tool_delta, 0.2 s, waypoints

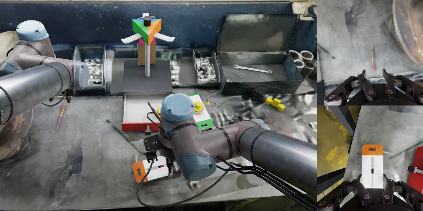R 56 804 355, -1 100 -2, -29 2 96, 70. L -339 791 603, 0 100 0, -100 0 6, 60. Camera 847, 3 81 59, 100 -3 0

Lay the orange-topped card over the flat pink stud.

R502517501500500500461 L500500500500501500501
